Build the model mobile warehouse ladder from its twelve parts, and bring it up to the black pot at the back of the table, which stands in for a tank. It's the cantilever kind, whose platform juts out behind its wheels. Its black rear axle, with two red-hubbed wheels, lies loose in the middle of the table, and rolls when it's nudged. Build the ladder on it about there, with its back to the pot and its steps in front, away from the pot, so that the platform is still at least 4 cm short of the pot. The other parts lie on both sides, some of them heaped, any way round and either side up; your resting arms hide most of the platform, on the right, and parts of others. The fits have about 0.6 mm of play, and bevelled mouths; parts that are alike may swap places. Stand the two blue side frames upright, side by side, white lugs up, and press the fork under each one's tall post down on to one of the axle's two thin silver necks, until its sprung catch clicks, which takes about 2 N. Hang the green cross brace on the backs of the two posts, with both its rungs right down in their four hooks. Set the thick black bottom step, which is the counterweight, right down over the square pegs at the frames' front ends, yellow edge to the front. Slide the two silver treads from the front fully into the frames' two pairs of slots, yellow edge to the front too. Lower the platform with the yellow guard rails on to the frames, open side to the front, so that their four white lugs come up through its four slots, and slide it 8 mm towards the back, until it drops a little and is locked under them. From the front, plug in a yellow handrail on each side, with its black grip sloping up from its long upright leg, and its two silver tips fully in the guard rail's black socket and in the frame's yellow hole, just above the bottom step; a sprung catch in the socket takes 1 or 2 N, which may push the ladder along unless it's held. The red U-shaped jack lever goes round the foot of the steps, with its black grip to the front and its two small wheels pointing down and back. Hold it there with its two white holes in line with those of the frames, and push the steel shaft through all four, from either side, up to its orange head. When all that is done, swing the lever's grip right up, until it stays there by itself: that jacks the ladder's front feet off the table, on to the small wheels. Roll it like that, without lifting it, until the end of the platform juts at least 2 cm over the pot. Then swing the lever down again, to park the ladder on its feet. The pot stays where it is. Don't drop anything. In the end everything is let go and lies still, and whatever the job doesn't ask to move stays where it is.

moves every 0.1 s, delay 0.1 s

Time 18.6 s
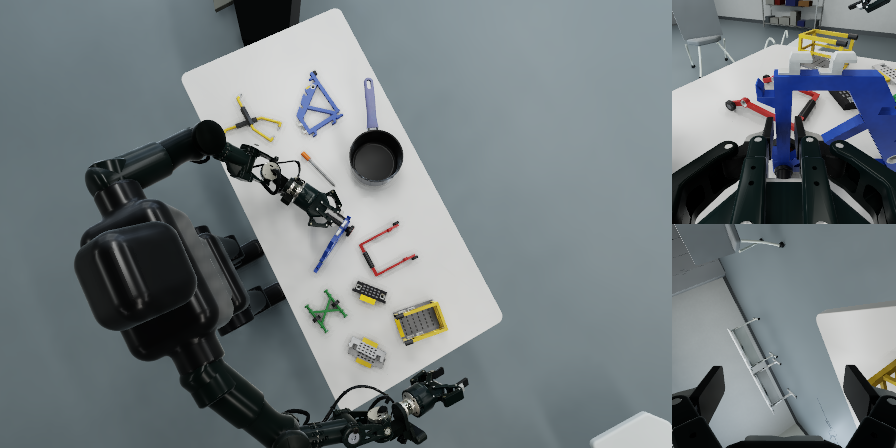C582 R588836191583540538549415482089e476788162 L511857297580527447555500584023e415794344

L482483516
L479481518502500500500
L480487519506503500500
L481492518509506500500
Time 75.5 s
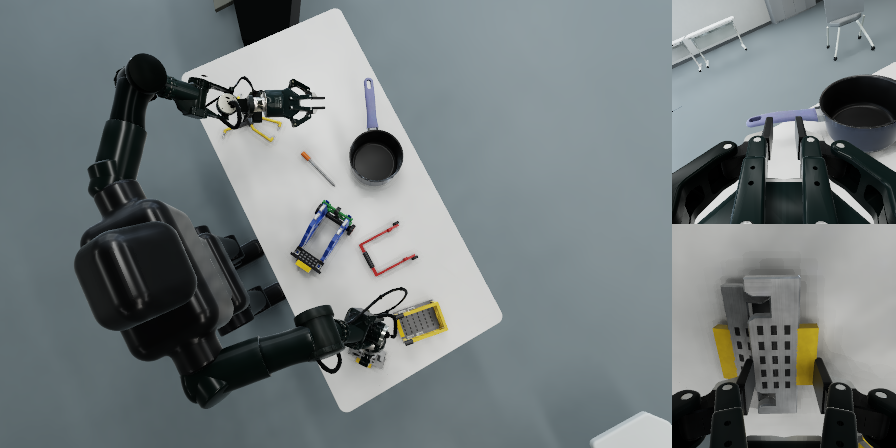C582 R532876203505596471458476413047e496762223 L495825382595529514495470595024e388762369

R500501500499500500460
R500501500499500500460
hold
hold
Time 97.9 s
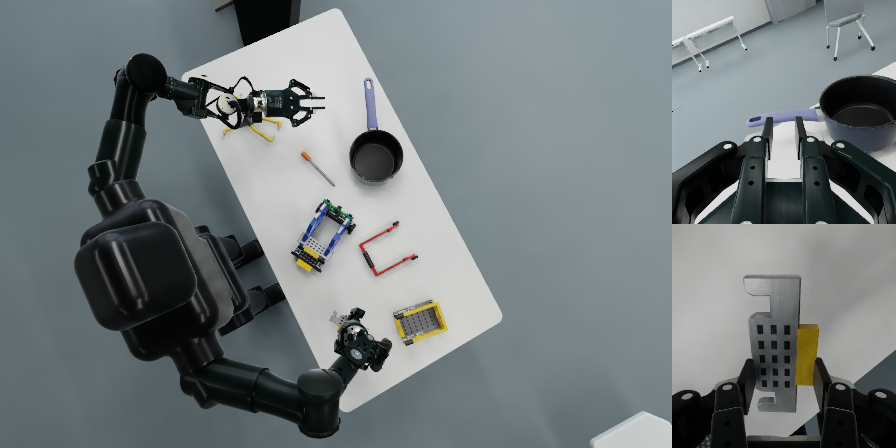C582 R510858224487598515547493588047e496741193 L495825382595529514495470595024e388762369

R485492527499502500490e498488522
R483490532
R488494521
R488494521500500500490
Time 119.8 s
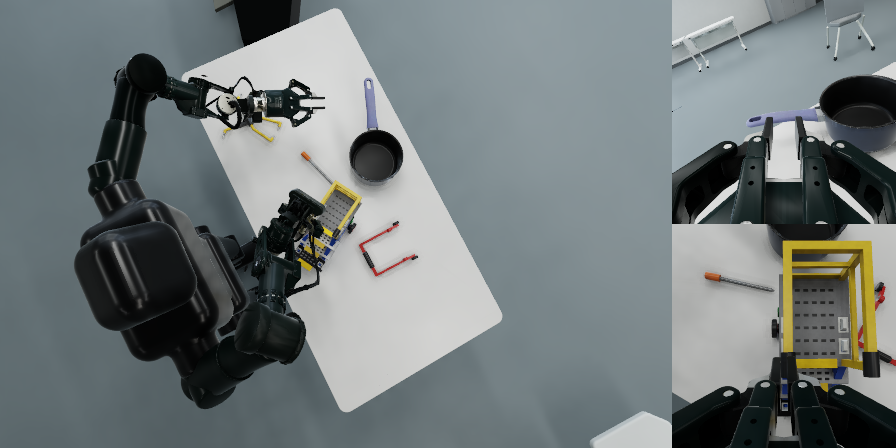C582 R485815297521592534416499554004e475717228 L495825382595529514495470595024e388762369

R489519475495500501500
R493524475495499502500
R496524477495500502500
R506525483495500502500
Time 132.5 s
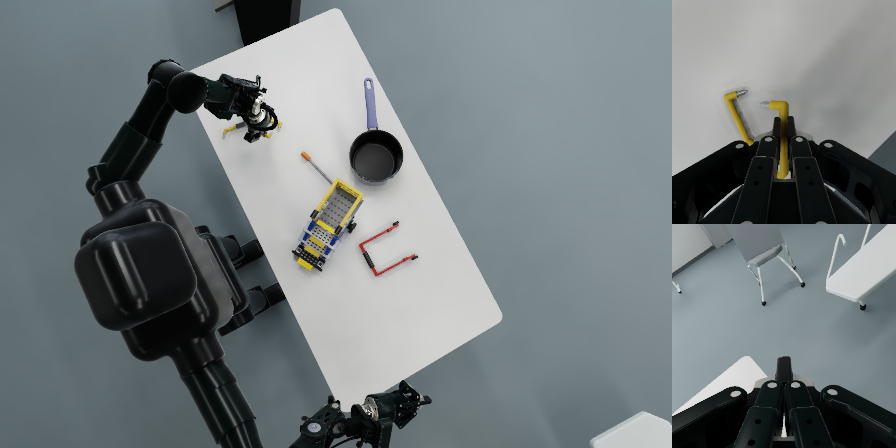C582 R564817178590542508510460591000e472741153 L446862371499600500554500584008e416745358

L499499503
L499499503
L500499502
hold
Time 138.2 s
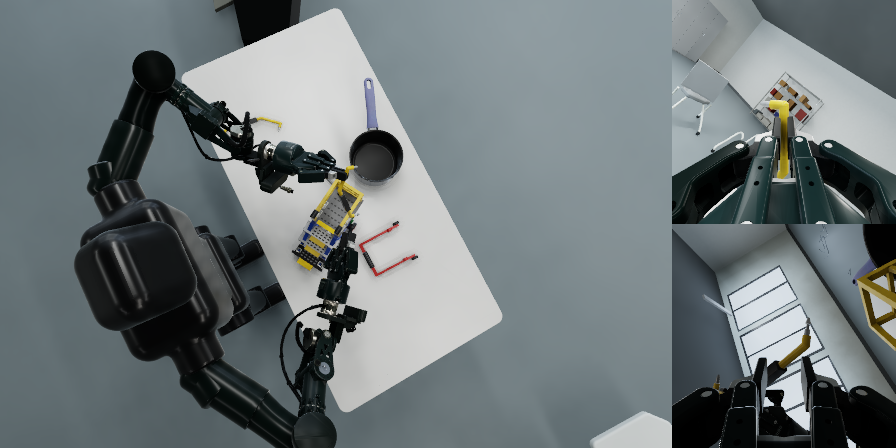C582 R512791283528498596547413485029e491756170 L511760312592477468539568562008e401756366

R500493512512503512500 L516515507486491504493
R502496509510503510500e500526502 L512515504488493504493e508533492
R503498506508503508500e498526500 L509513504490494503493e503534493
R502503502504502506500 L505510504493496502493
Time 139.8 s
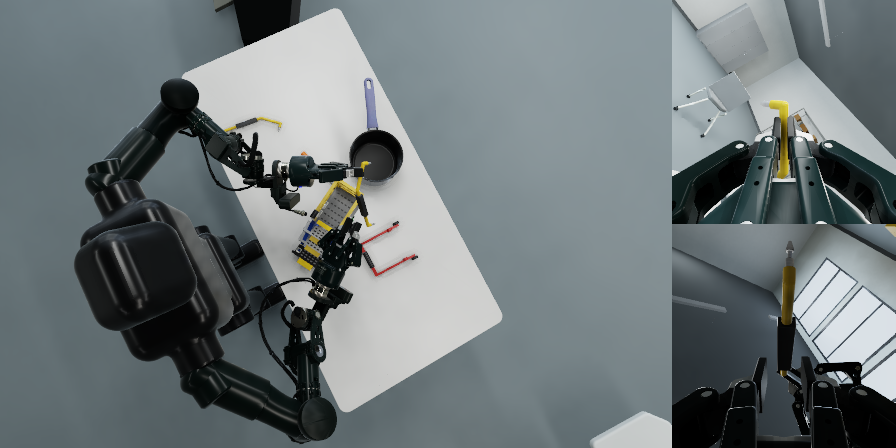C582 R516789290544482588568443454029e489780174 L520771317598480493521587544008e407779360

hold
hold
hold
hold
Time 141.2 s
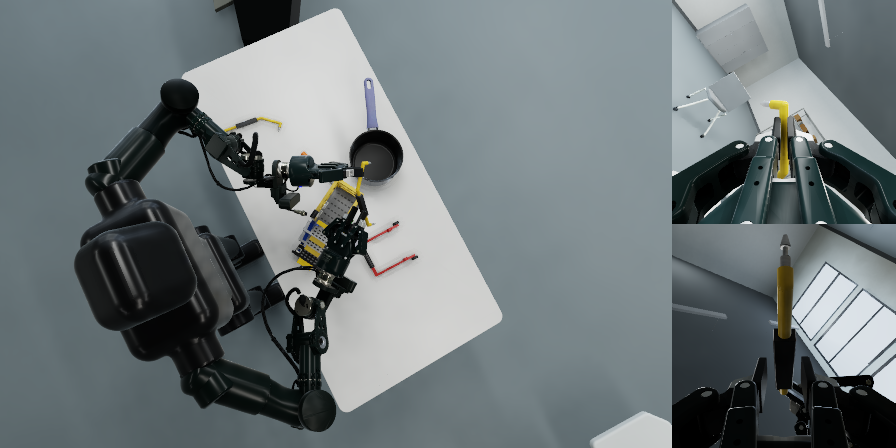C582 R519788297546484587569445454029e488787179 L520771317598479493522587544008e407779360

R503497507e494514504
R503498507e492516504
R503502505
R503500506
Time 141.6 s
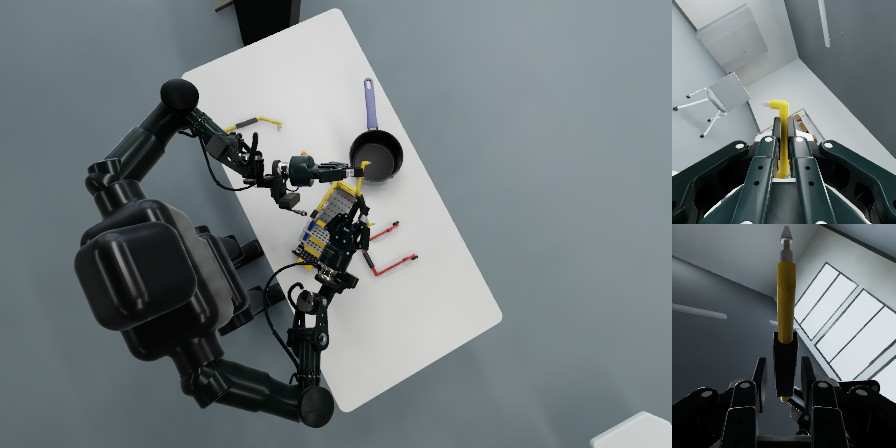C582 R520787300546484587569445453029e487790181 L520771317598479493522587544008e407779360

R502499505
R501499503500500500471e496507502
R500499501500500500471e496507500
R499501500500500501483
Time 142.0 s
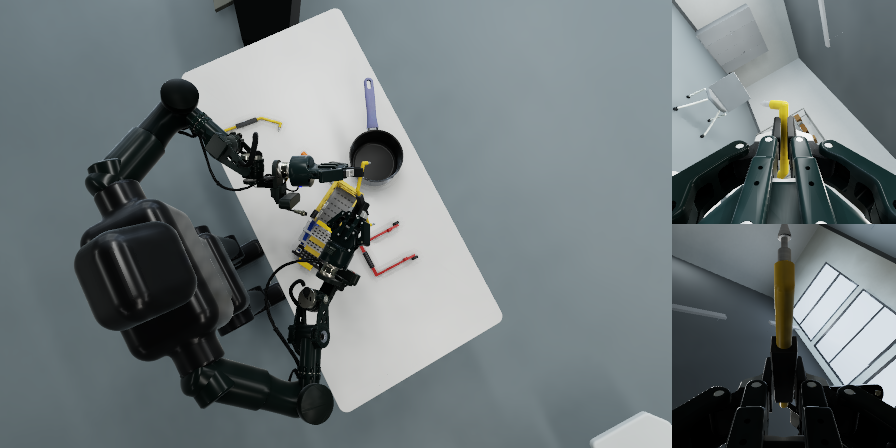C582 R521787301546484587569444454017e487792182 L520771317598479493522587544008e407779360

R499501500500500501484
R500501500500500501484
R500500500500500500484
hold
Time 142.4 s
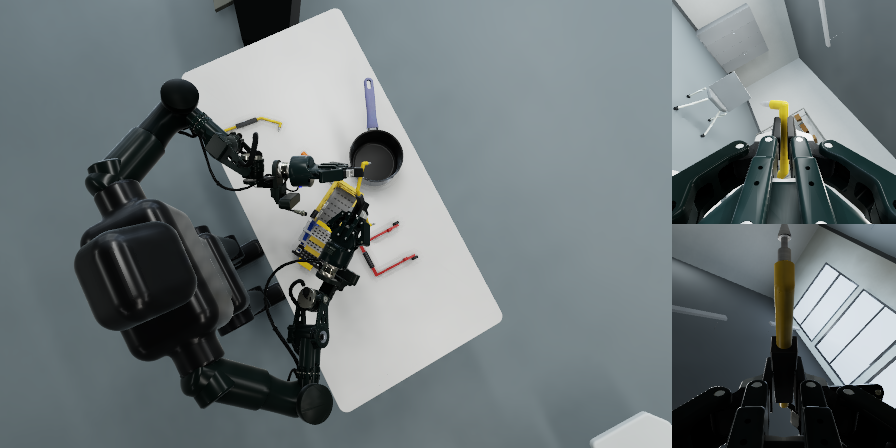C582 R521787301546484587569445453016e486792182 L520771317598480493521587544008e407779360

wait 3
L500500500500500500514
L500500500500500500511
L500500500500500500508
hold
hold
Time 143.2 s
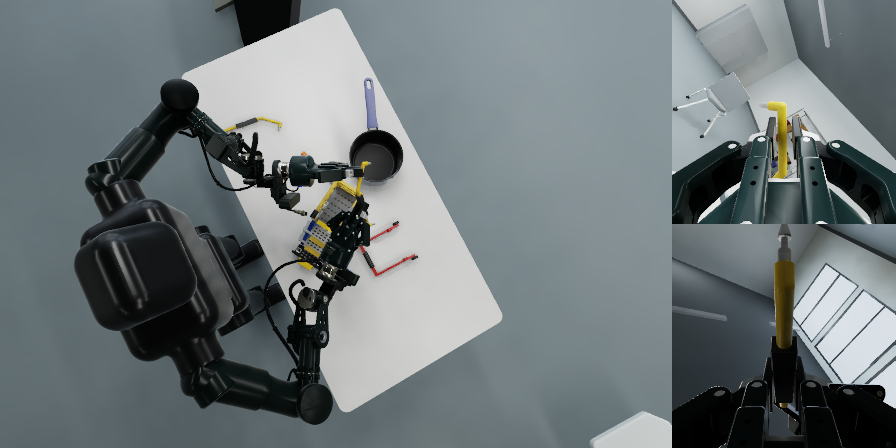C582 R521787301546484587569445453016e486793182 L520771317598479493522587544018e406779360

hold
L490503500
L482505501
L482507503
L488505503
L490504502
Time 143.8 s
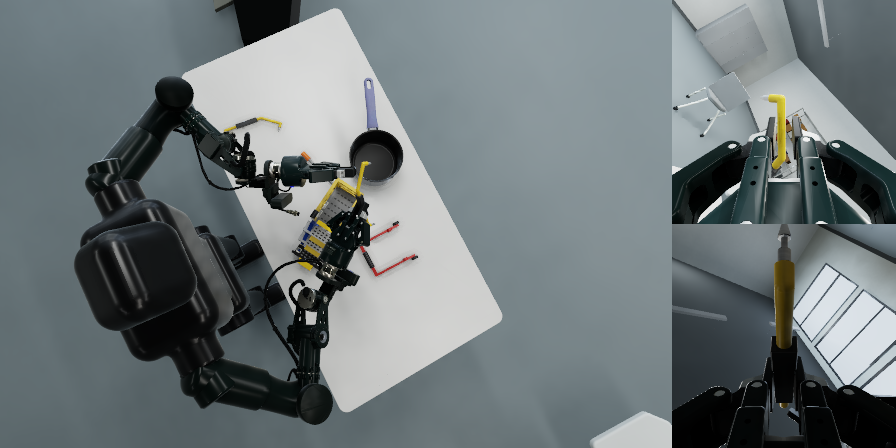C582 R521787301546484587569445453016e486793182 L514772317598479493522587544018e402779361

L491504501e489507501
L491504501e489508501
L492503502
L493503502
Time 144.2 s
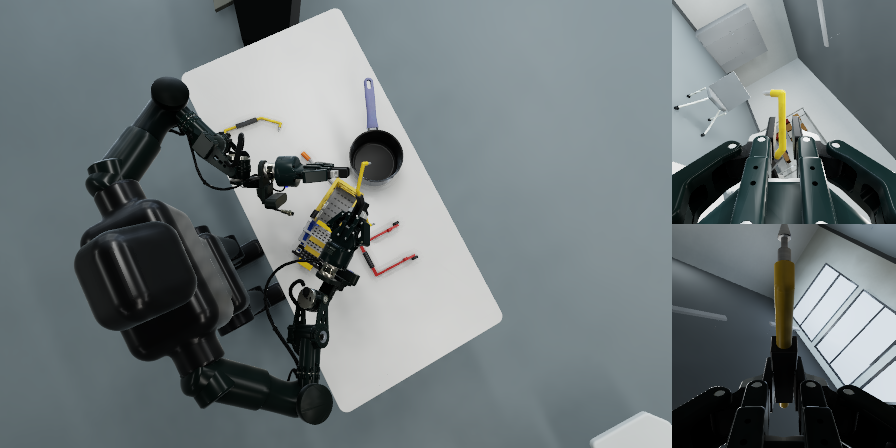C582 R521787301546484587569445453016e486792182 L511773317598479493522587544018e399781362

L493502503
L492502502
L495502501
L498502501
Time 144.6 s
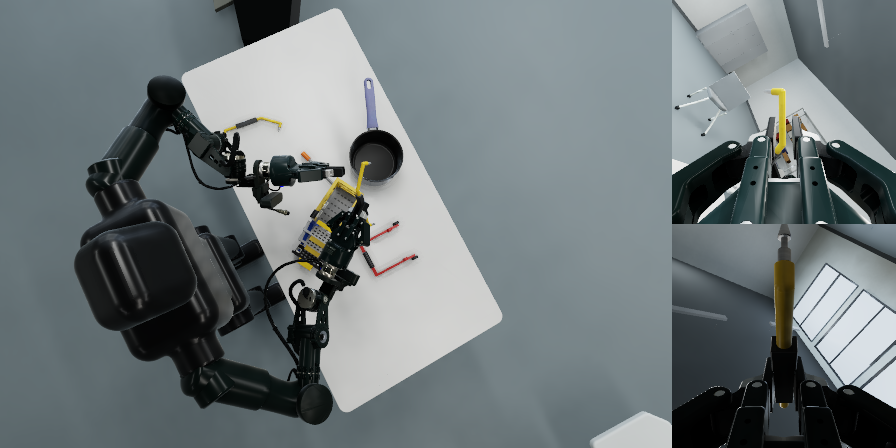C582 R521787301546484587569445453016e486792182 L508773317598479493522587544018e397781363

hold
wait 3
L500502501505503503500
L501503501511507506500
L502502504514508507500
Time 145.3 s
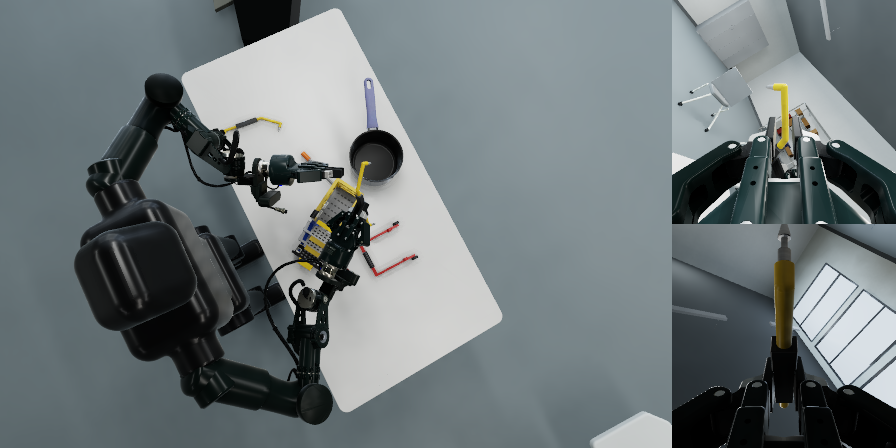C582 R521787301546484587569445453016e486793182 L508774317598483488521585548018e395778364

L502503505515507507500
Re494508499 L501504505515507507500
Re493509499 L501505505514508507500
R500504499 L502506505514508507500
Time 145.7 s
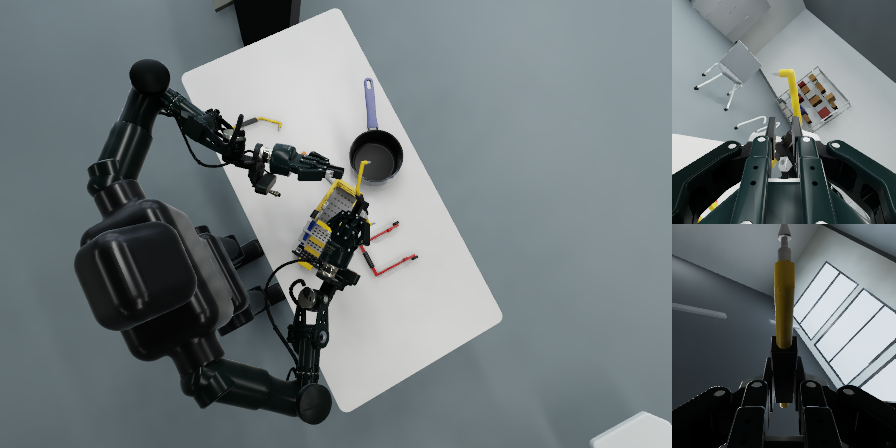C582 R521786301546483587569444454016e486793182 L508776317597496475519578560018e393769367

L502506505515508506500
L502507504515508506500
L502508505515508507500
L502508504515508507500
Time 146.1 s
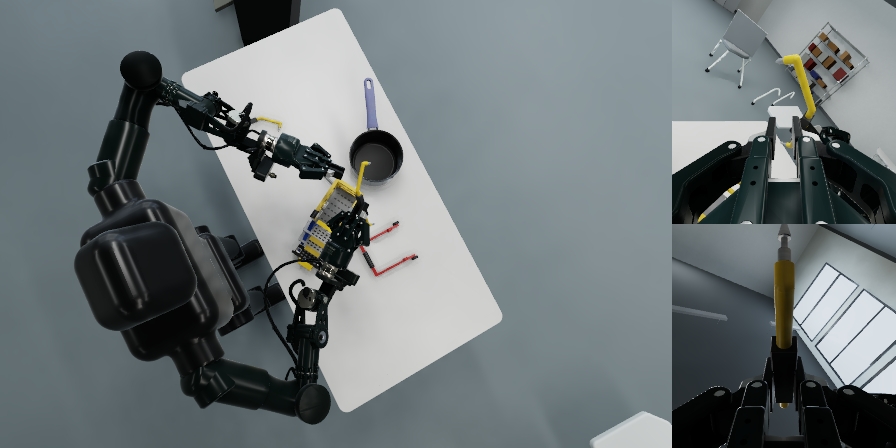C582 R521787301546484587569445453016e485795182 L508781318592515462520564574018e392761369

L503507504515508506500e507491499
Re495507500 L503510503515509507500e510492498
Re495507500 L503510502514509507500
L502511501514509506500
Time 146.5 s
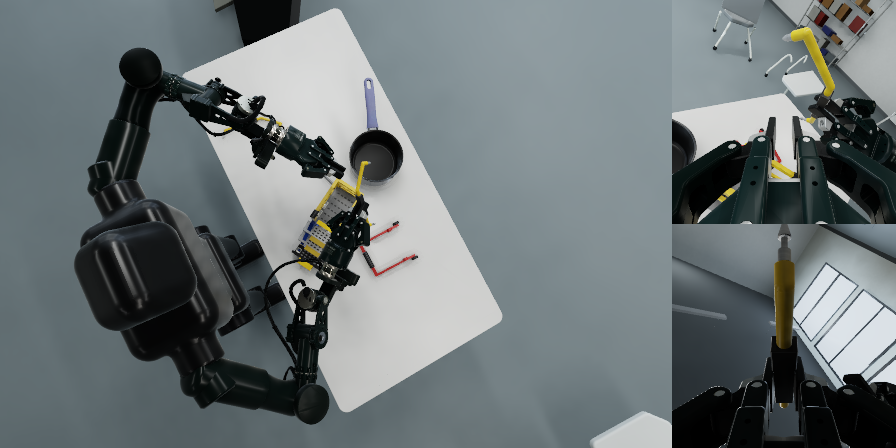C582 R521787301546484587569445453016e484796182 L509787319583534456524549584018e395756368

L502512501514509506500
L503513501514509507500
L503514501514509507500
L503515500514509507500
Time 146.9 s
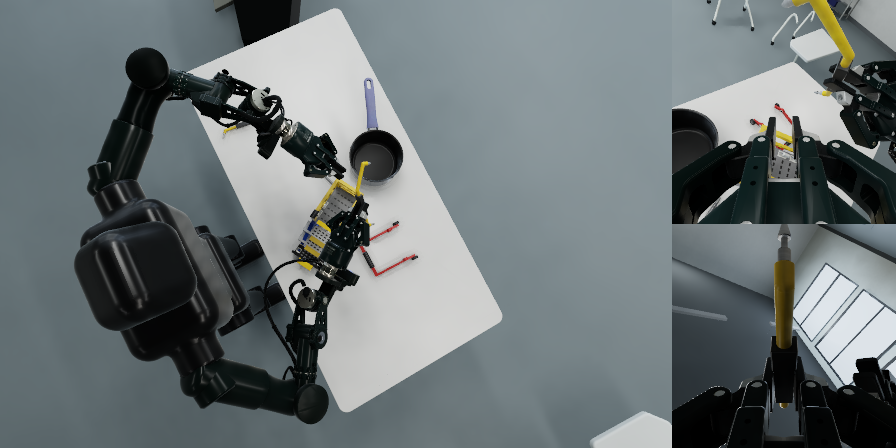C582 R521787301546484587569445453016e484796182 L509792320574549455530536588018e401753367

L502516500514509507500e522477487
L502516499514509507500e523474485
L503515502516509507500
L503517500515509507500
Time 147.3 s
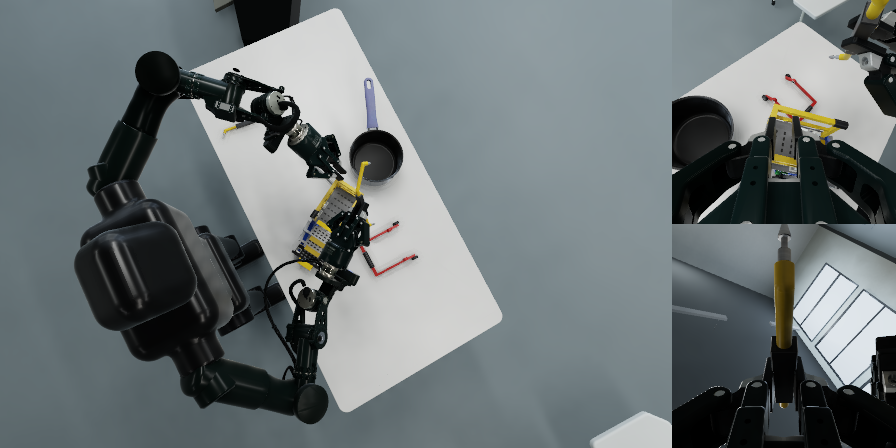C582 R521787301546484587569445453016e483796182 L509801321560568459539520590018e410745361

L503519499514509507500
Re496505500 L502520499514509507500e524483477
Re496505500 L502519500514509506500
L503516500512508505500
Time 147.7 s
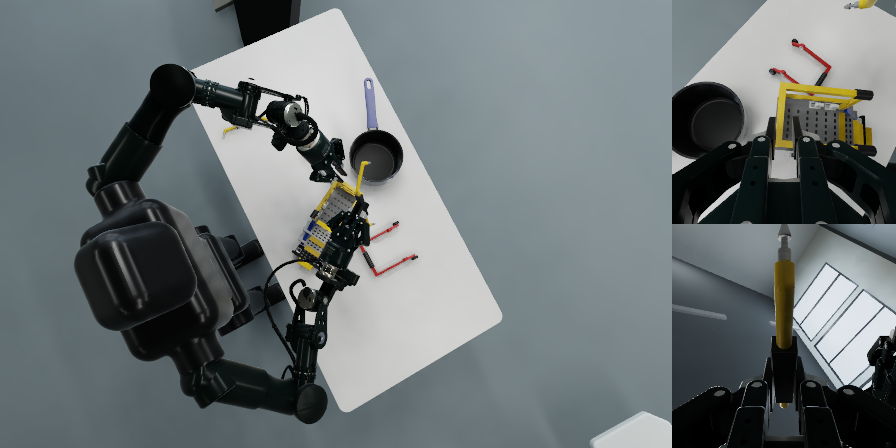C582 R521787301546484587569445453016e483797182 L509810322548582467549506587018e419740354

L502515499510506505500e518491478
R498493497500496494490 L502508499506503502500
R496488493500493488490 L502500498
R494489491498492485490
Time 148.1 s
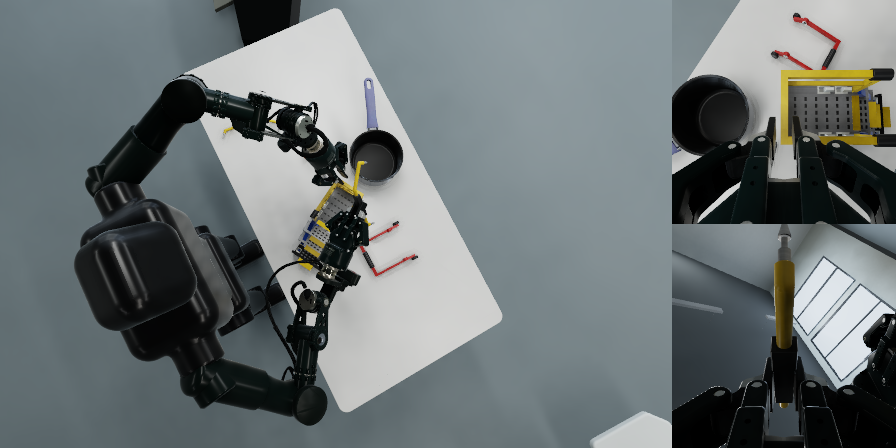C582 R520785301541481589568442456016e483796181 L509815322541587474555500584018e425737347

R490491493496490485490 Le503489491
R486494494495489486490 Le504487489
R484497494495489486490
R482501494494488486490
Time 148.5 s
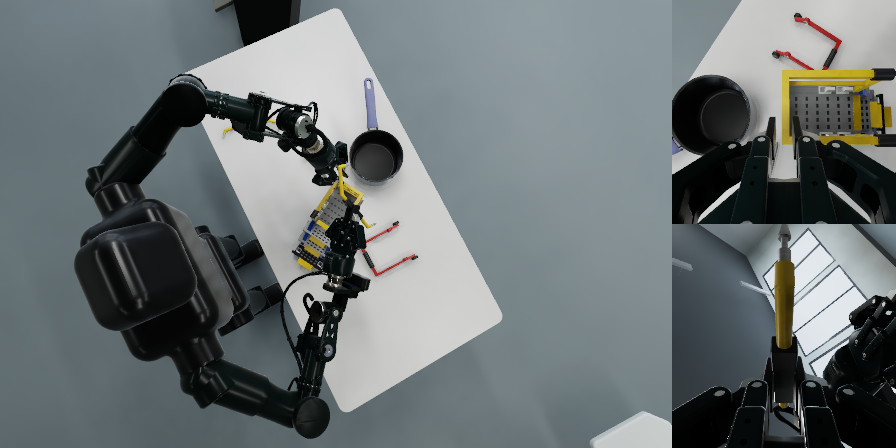C582 R514781298522478595560427469016e485790176 L509815322541587474555499584018e425734345

R482503493493489486490
R481507491492489487490 Le504489489
R480509491491488488490 Le504488487
R481513490490489488490 L500499502
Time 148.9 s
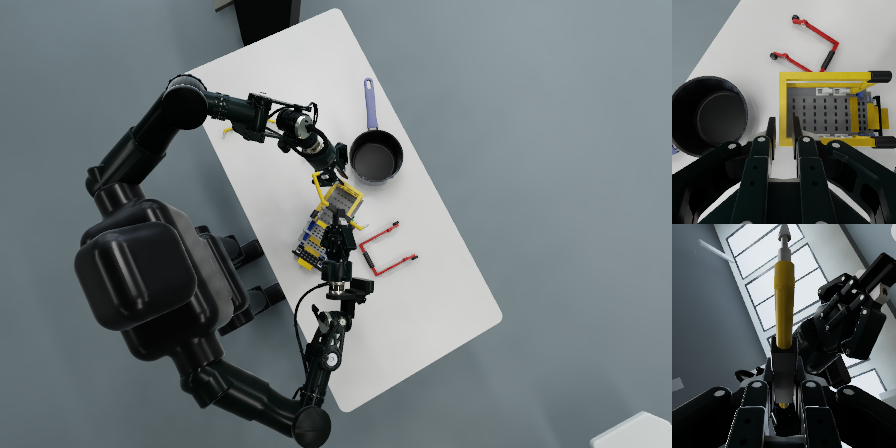C582 R505783295501486599550414487016e486783172 L509815322541587473555500584018e426733344

R481514489490489488490
R480518487490489489490
R481519487489489489490
R481522486488489489490 Le504493490
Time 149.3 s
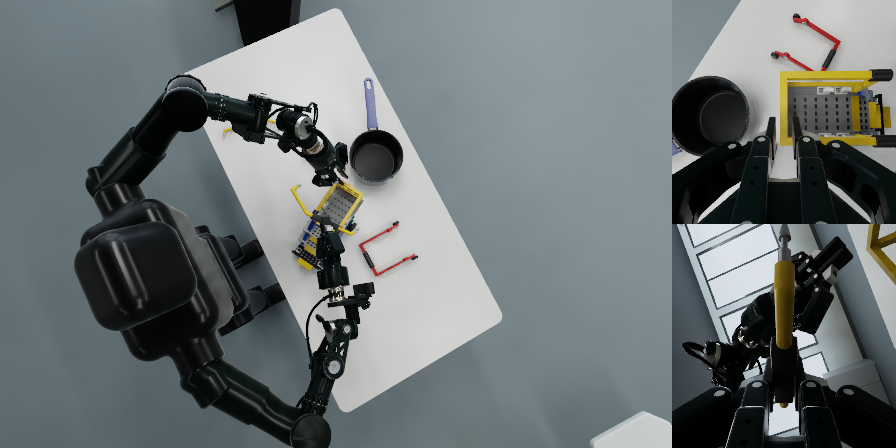C582 R496789291483501599536407507016e487777169 L509815322541587474555499584018e426731343

R482521485489489488490 Le504493489
R483524484488490489490
R484525484488490489490
R485526484488490489490
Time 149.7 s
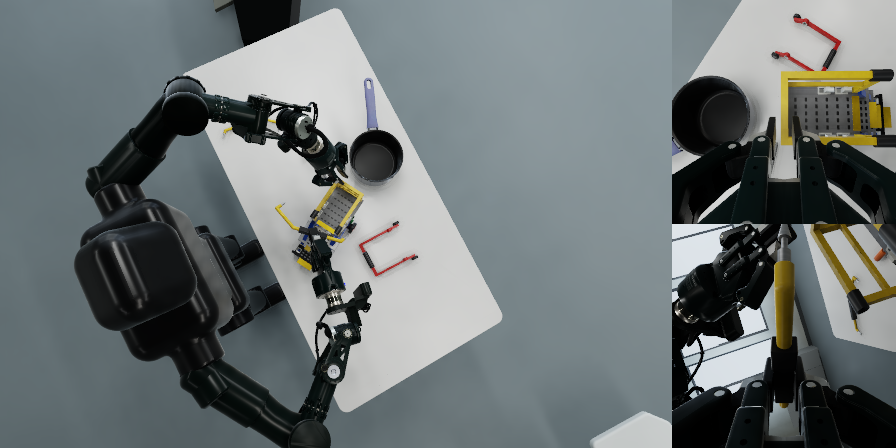C582 R488799284470521593518406527016e487773167 L509814322542587474555499584018e427730341

R487526484487490489490
R488526484487491488490
R490526484488491488490 Le503496493
R491526484488491488490 Le503496492
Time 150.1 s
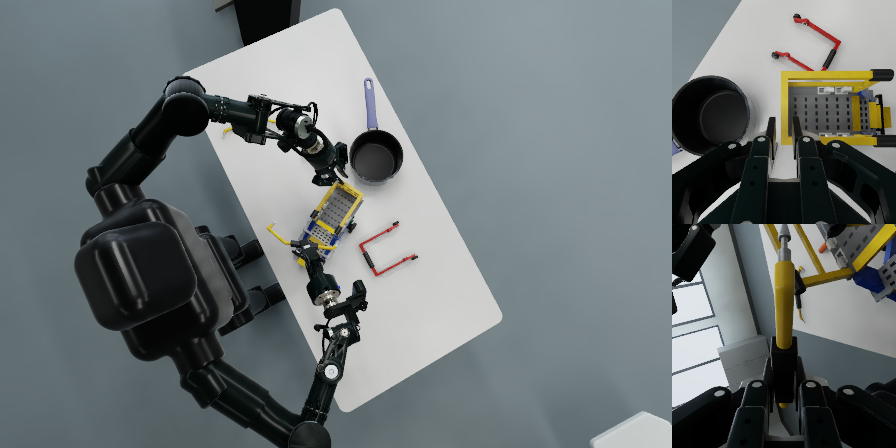C582 R482810278462543582498411545016e488769167 L509815322542587473555499584018e427729340

R493526485488491487490
R495525486489491487490
R496524486490491487490
R497522488490492487490
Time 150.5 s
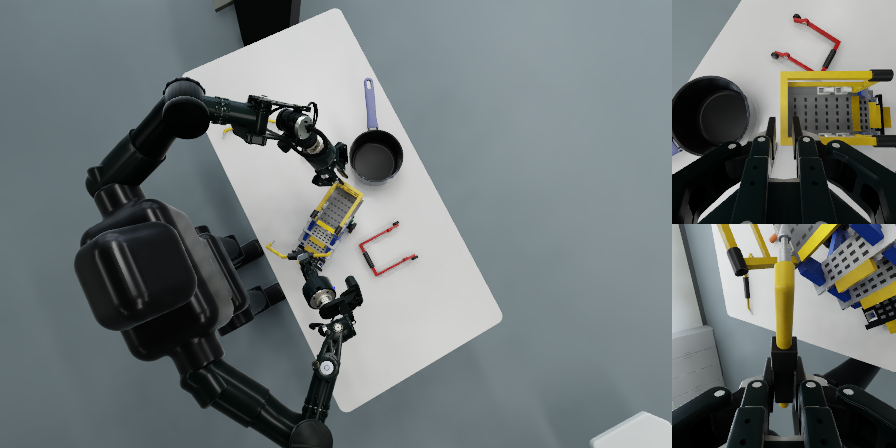C582 R480821271462563568476422558016e489767169 L509814322541587474555499584018e427728339

R499522489490492486490
R502520490491492485490e508486511
R503518491491492485490e508483512
R508513493492492483490
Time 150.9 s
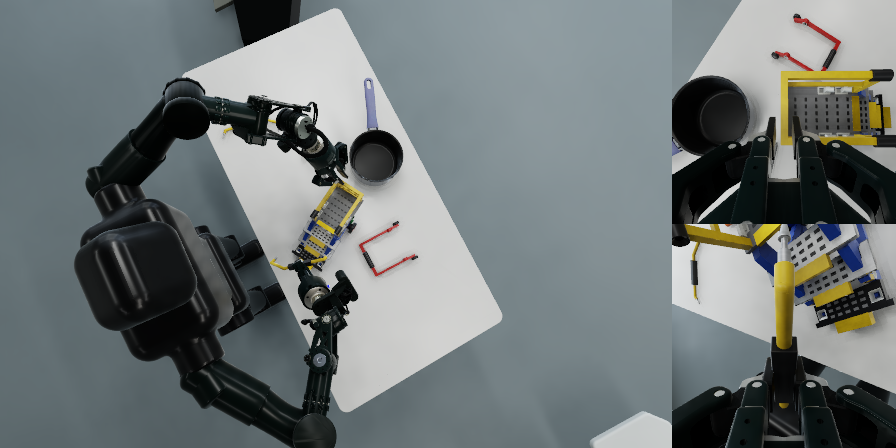C582 R479829266468577556458436564016e491765171 L509814322542587474555499584018e427728339

R508513494493492483490
R508512495493493484490
R509510496493493484490e507485516
R510507499495493483490e507481518
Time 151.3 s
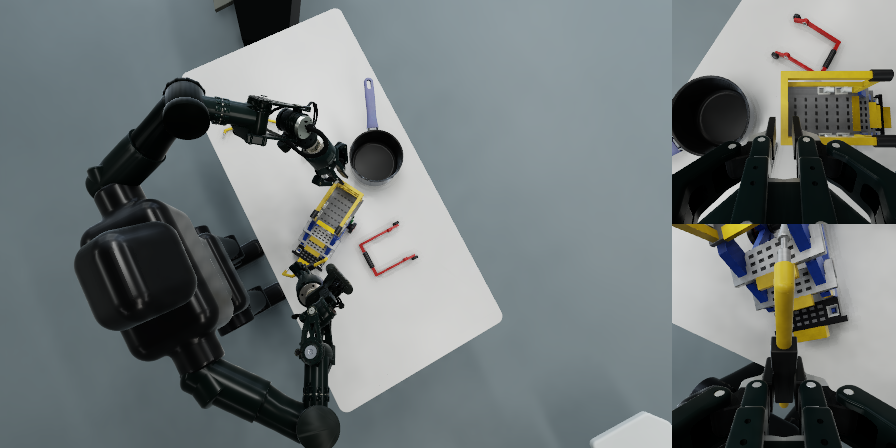C582 R482836262484589542437458565016e494761176 L509814322542587474555499584018e427728339

R513503501496492481490 Le502499495
R512501502496492482490 Le502499495
R510500503497493483490
R510497506498493482490
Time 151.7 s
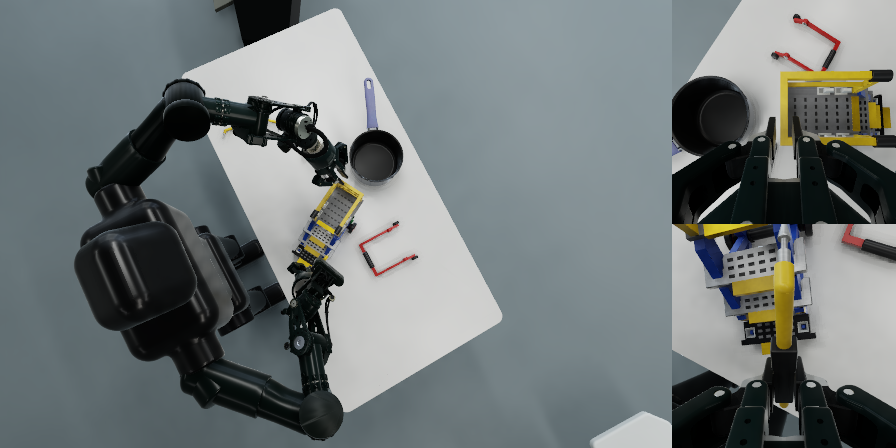C582 R487838262503594535423480560016e496754184 L509814322542587474555499584018e428728338

R508495508499493483490e501466534
R509497513500494488490
R508499515501495493490
R506501511501498496490e499490518
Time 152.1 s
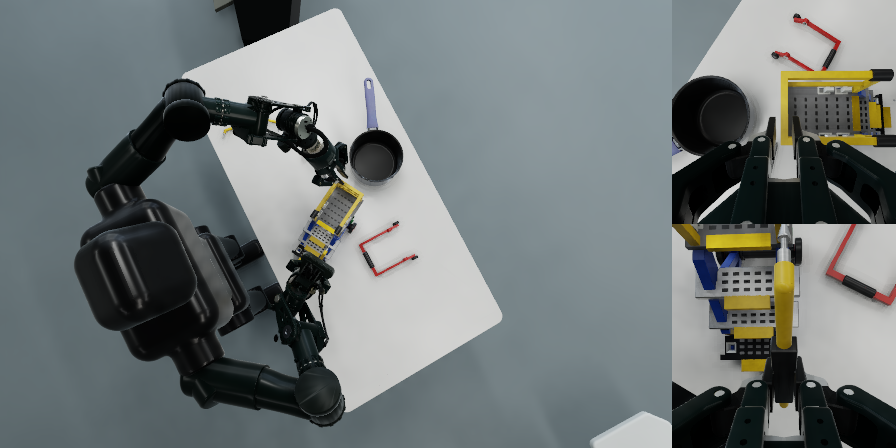C582 R490838265518592535416496554016e497744195 L509815322542587474555499584018e428728338

R504502508e498486519
R507500509
R507501509
R505502508
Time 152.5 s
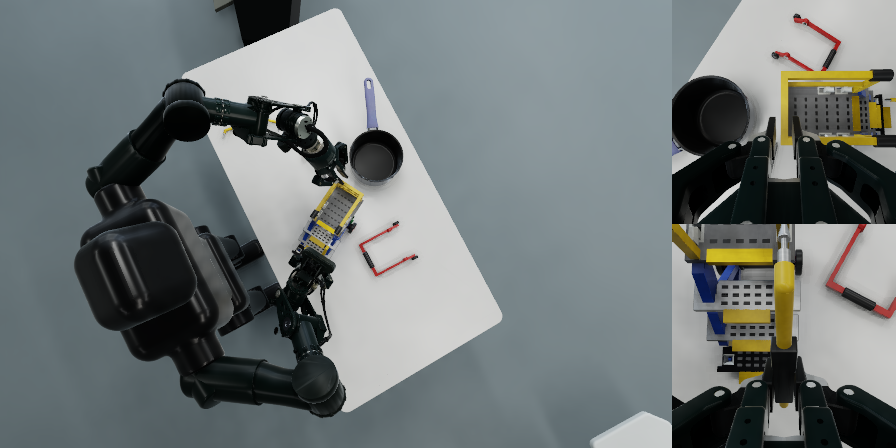C582 R492839268519592535415497553016e496740201 L509814322542587474555499584018e428728338

R504503507e496489518
R503503508e494485521
R506499508
R503499505
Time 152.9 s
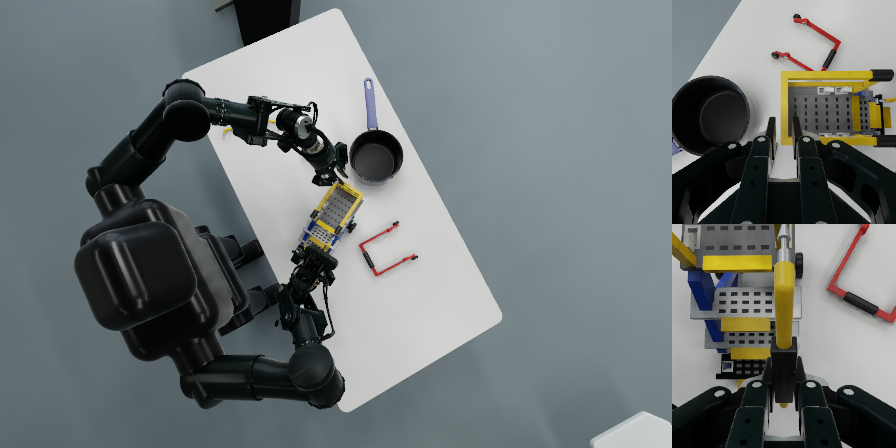C582 R493840270519592535416497553016e495737205 L509814322542587474555499584018e428728338

R501500502
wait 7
L504508497500500500506
R500499501500500499490 L508515495500500500506
Re494489511 L505513496
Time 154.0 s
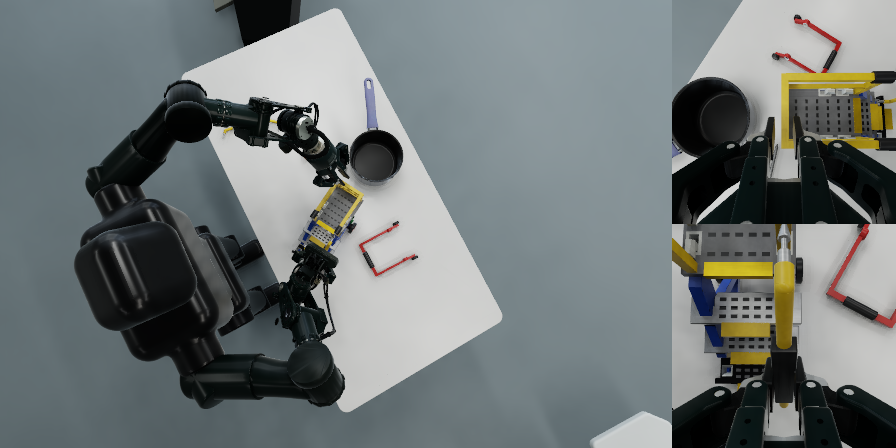C582 R494840271520591535415498553016e495737207 L511816321542587474555499584021e429729337

Re493486513 L505511496
L506510496
L504509495
L504508496
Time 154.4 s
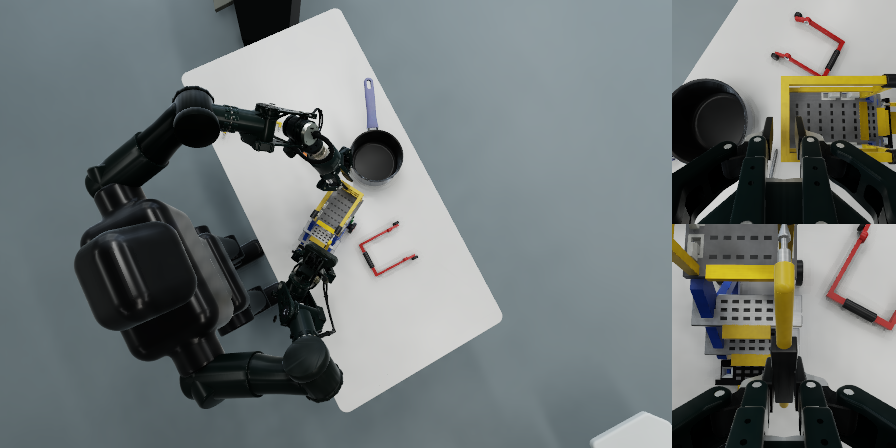C582 R494840271520591536415498553016e494734209 L513820320541587474555499584023e431733336

Re492487513 L504508497
Re491486515 L503507498
R502498501 L503507498
L503507497
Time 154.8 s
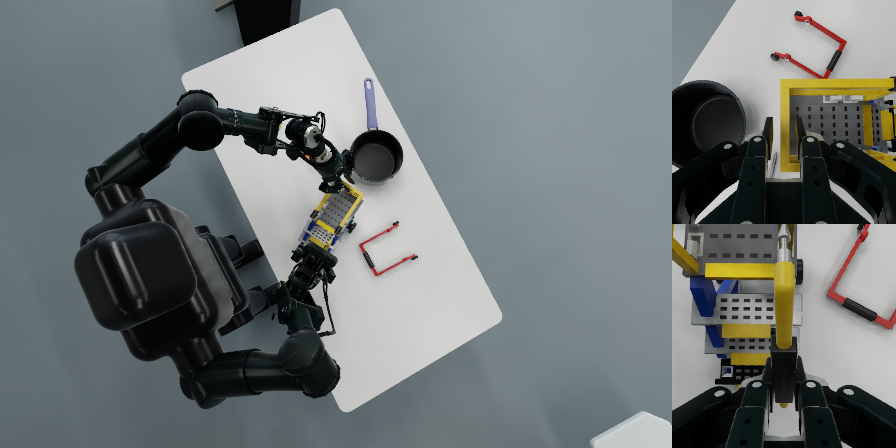C582 R493840271520591535415498553016e492731212 L514823319542587474555499584023e433735335

L503507497
Re494492510 L502504498
Re494492510 L501502498499500500477
L500501499499500500477e499504504
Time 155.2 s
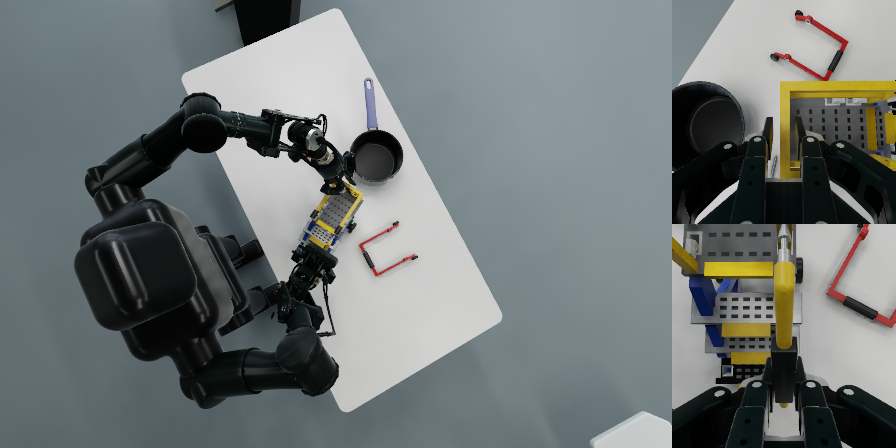C582 R493840271520591535415498553016e491730213 L515825319542587474555499584018e434737334

L500501499500500500488
L500501500500500500492
L499501500500500500492
L499501500500500500491
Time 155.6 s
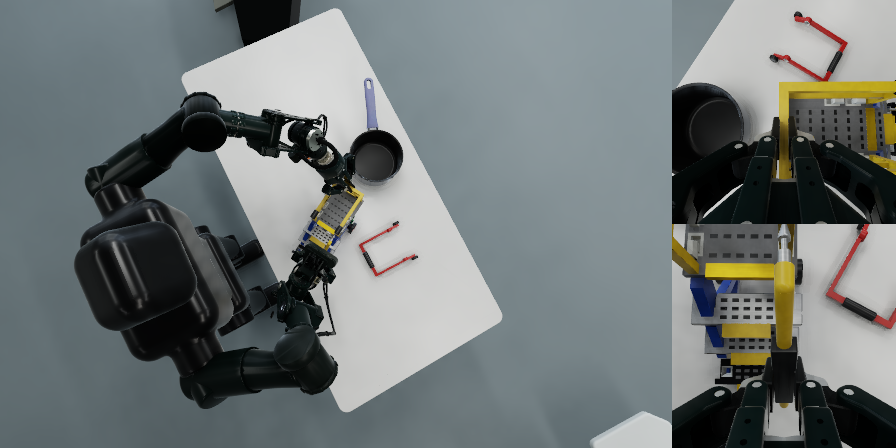C582 R494840271520591535415498553016e491730214 L515825318542587474555499584010e434737335

hold
hold
hold
hold
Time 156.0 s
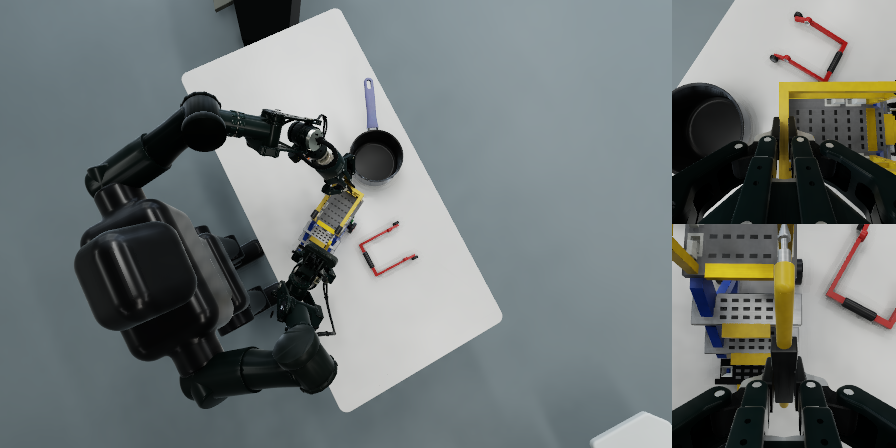C582 R494840271520591535415498553016e490729214 L515825318542587474555499584010e434737335

R503500503
R505500507
R505500508
R504501508
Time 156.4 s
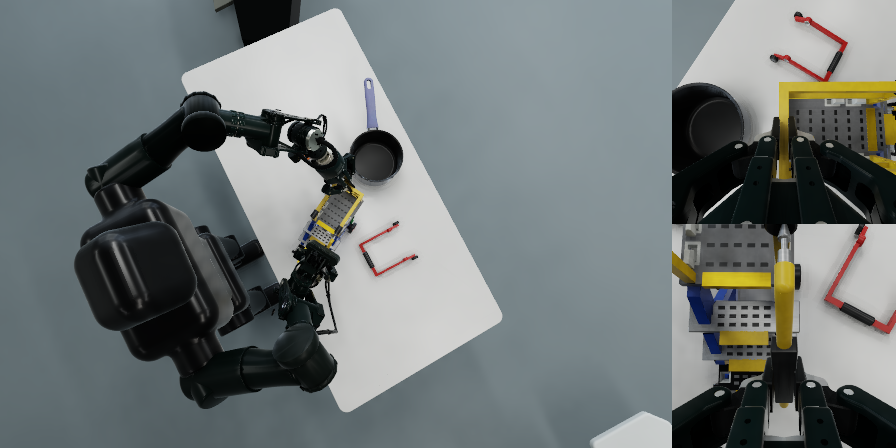C582 R495840272521591535415499553016e490729215 L515825318542587474555499584010e434737335

R502501504e497498508
R502501503e496497508
R503501504
R503501504
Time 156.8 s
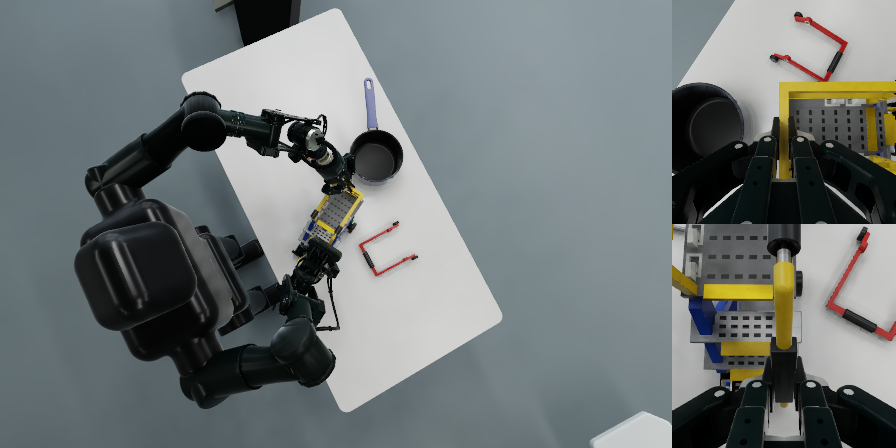C582 R496840275521591536415498553016e489729218 L515825318542587474555499584010e434737335

R503500504
R503500505
R504500506
R502500503
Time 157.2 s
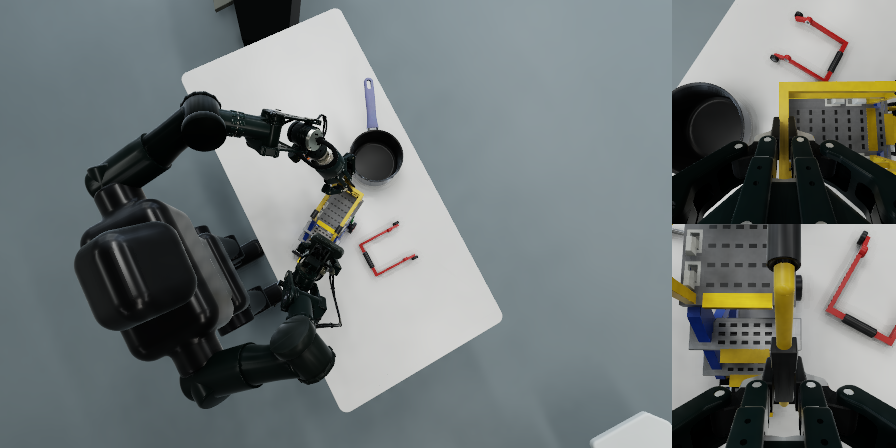C582 R497840277520591535415498553016e489729219 L515825319542587474555499584010e434737335

R501500502
hold
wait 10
R501500501500501499514 L500500499499500501514
R501500501500501499508 L500500499499500501513
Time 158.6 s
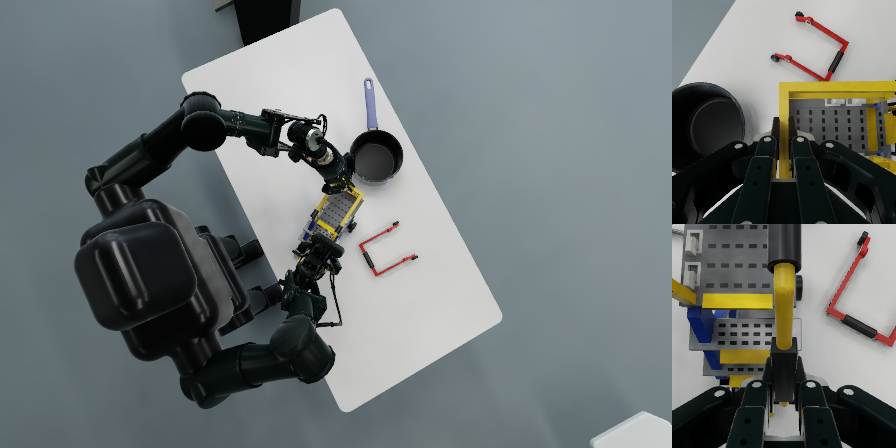C582 R498840277521591535415499553017e489729219 L515825319542587474555499584011e434737335

R500500501500500500505 L501500499500500500510
L502498502
L502497501
L502497502
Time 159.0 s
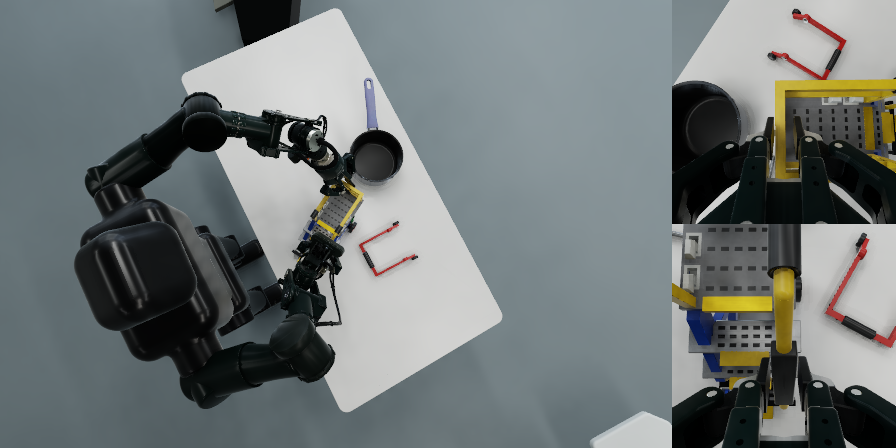C582 R498840277521591535416499554024e489729219 L514826318541587473555500583021e434738335

L502498502
R499491497 L496491504
R497481495 L492483507
R497472493 L489477511
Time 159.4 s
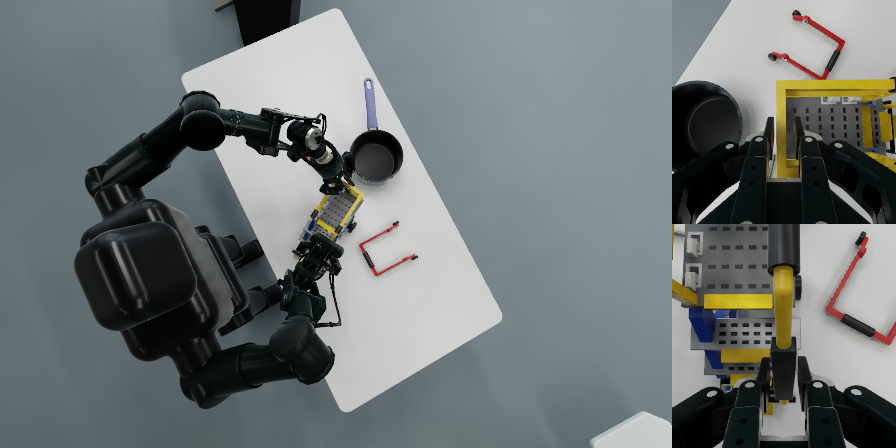C582 R497838276521592535416499554024e489728218 L514823319541587473555500584021e432736336

R498469491 L486477512501499499500
R506475485503504498500 L479489518501495500505
R514483478505507496500 L475502522501492501505
R512491480503506497500 L479506517501494501500
